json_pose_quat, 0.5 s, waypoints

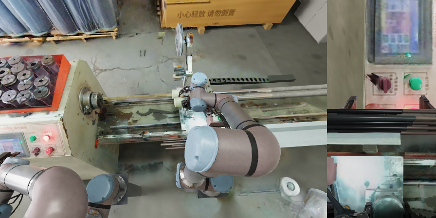R 450 -223 247, 0 0 -100, 0 100 0, 46. L 142 669 385, 70 0 -71, 71 0 70, 88. Camera -48 -7 1149, 49 -3 -87, -7 -100 0
{"right": {"position": [0.450, -0.223, 0.247], "rotation": [0.002, -0.001, 1.000, -0.002], "gripper": 0.046}, "left": {"position": [0.142, 0.669, 0.385], "rotation": [0.271, 0.653, 0.655, 0.268], "gripper": 0.088}}

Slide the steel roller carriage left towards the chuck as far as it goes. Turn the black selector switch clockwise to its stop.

{"right": {"position": [0.449, -0.179, 0.247], "rotation": [0.001, -0.001, 1.000, 0.000], "gripper": 0.006}, "left": {"rotation": [0.271, 0.653, 0.654, 0.267]}}
